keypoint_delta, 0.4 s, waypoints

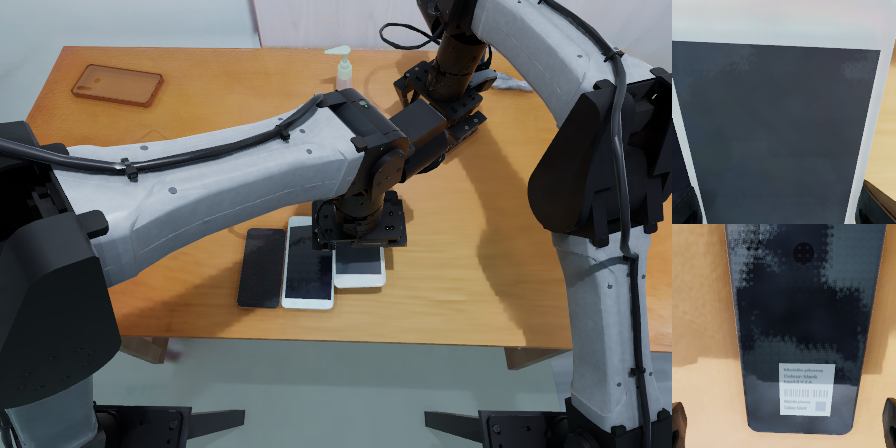R 162 502 430, -2 100 6, 64 6 -77, 96. L 33 498 211, 5 100 4, 100 -5 2, 74. Camera 554, 0 90 43, 100 0 0

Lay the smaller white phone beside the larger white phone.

R500500500503500497497500503 L515514490484501495510498500
